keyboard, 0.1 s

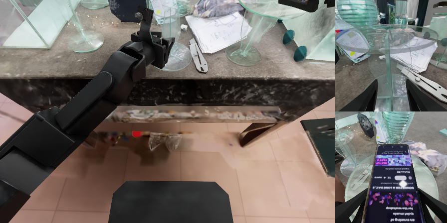R 292 158 414, -57 52 64, 74 0 67, 72. L -4 272 409, 55 11 83, 84 0 -55, 45. Base. Camera 354, 1 86 50, 100 -1 0

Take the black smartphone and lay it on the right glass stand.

R> f3 x16 L> d2 r1 w2
